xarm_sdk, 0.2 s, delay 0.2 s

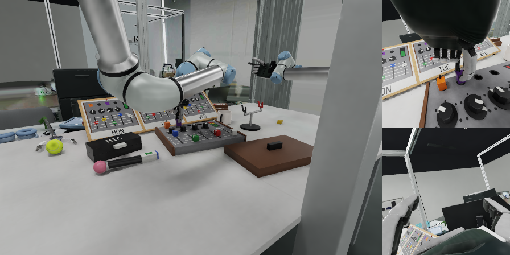R 771 -800 395, 59 71 37, 80 -53 -27, 94, tips 37 78 213, 34 190 206, 11 102 144, -14 105 142, -31 108 141. L 602 -17 77, 0 0 -100, 98 -20 0, 25, tips -29 99 211, -31 138 211, -14 98 148, 10 103 143, 26 109 141. Camera -361 557 398, 78 -54 -31, -57 -82 0
right.set_servo_cartesian([771.2, -800.0, 395.2, -36.1, -62.5, -90.4])
right.set_gripper_position(850)
right.move_thumb(37.5, 78.3, 213.2)
right.move_index(34.1, 189.8, 206.2)
right.move_middle(10.9, 102.3, 144.2)
right.move_ring(-14.0, 104.6, 142.2)
right.move_little(-31.4, 107.8, 141.3)
left.set_servo_cartesian([601.5, -16.7, 77.0, -179.8, 0.0, 78.5])
left.set_gripper_position(223)
left.move_thumb(-29.1, 98.7, 210.7)
left.move_index(-31.2, 138.2, 210.9)
left.move_middle(-14.4, 97.7, 147.9)
left.move_ring(9.8, 103.3, 143.4)
left.move_little(26.5, 108.5, 140.5)

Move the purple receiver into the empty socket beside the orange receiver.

left.set_servo_cartesian([602.4, -17.3, 72.4, -179.8, 0.1, 78.5])
left.set_gripper_position(0)
left.move_thumb(-29.3, 98.0, 211.0)
left.move_index(-31.1, 138.1, 210.9)
